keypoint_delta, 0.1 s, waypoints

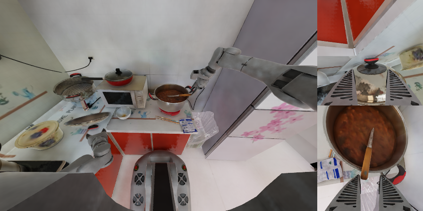R 298 427 661, -15 93 34, 13 -32 94, 54. L -467 599 363, -64 44 63, -76 -27 -59, 91. Base. Camera 684, 0 67 75, 100 -1 0

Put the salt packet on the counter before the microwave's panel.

R505471483497501492499499501 L500500500497500497503501502 B500500499
